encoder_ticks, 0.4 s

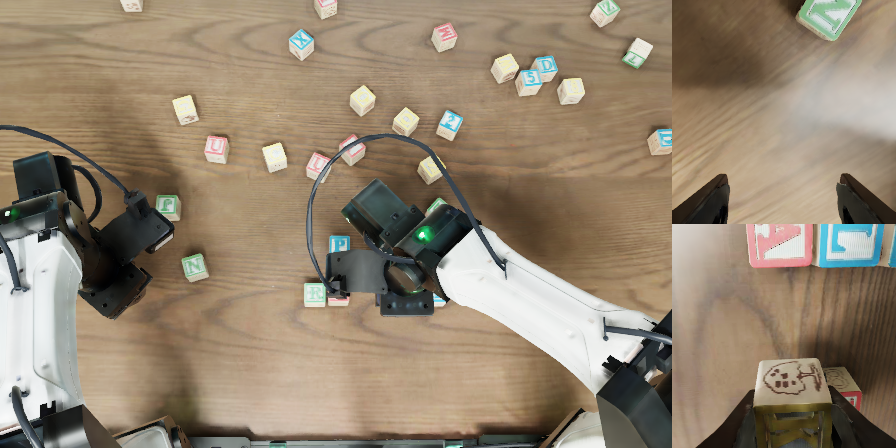R joints 43 96 63 -51 0 -47, 229 -39 68, 7 6 -100, 100 0 7, 30. L joints 19 81 56 -64 5 59, 225 314 104, 5 -6 -100, -65 -76 1, 51. Camera 35 63 900, 32 -3 -95, -1 -100 3
2532,3139,2760,1471,2049,1508,30,2261,2970,2689,1320,2100,2722,51

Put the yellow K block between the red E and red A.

2530,3169,2757,1481,2026,1513,14,2261,2970,2689,1320,2100,2722,51
